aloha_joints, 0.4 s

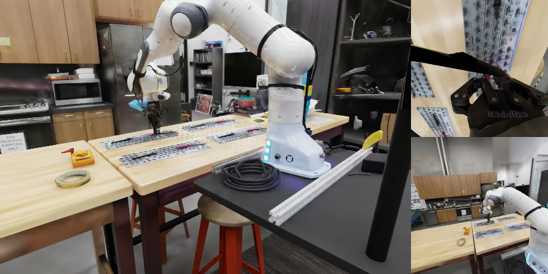R joints 42 51 -36 -97 33 136 87, 654 98 22, -1 -8 -100, 99 -10 0, 26. Camera -413 720 358, 71 -64 -29, -67 -74 -1
[0.730, 0.891, -0.632, -1.698, 0.581, 2.380, 1.522, 0.30]

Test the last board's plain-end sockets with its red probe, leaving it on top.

[0.741, 0.857, -0.648, -1.716, 0.576, 2.363, 1.518, 0.76]
